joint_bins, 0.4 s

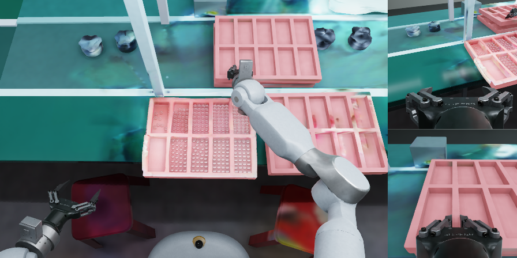R joints -12 70 -37 58 78 -22 35, 789 -149 72, 78 0 -62, -1 -100 0, 16. L joints 129 -70 -74 -135 -27 30 30, 298 353 152, 77 -19 -60, -26 -96 -3, 102. Camera 157 -12 1016, 36 3 -93, 2 -100 -3

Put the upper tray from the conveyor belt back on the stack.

128 128 128 127 128 128 128 0 128 128 128 128 128 128 128 255
